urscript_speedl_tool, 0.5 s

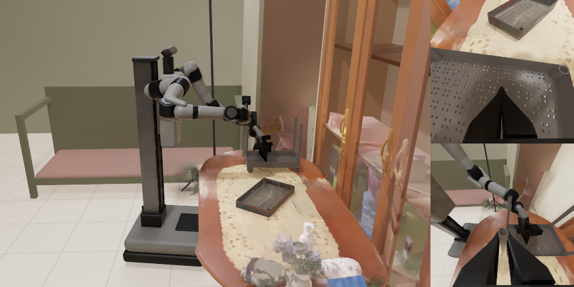R 150 553 1852, 0 42 91, 100 1 0, 13. L 275 792 1908, 13 65 -75, -99 1 -17, 0. Base. Camera 842, 0 34 94, 100 0 0

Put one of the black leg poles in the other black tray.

speedl(in_tool([-0.008, 0.028, -0.116, -0.51, 0.01, 0.20]), a=5) # right
rq_move(255) # right
speedl(in_tool([0.023, -0.007, -0.013, 0.00, 0.00, 0.00]), a=5) # left
rq_move(255) # left
set_base([0.000, 0.000, 0.000])
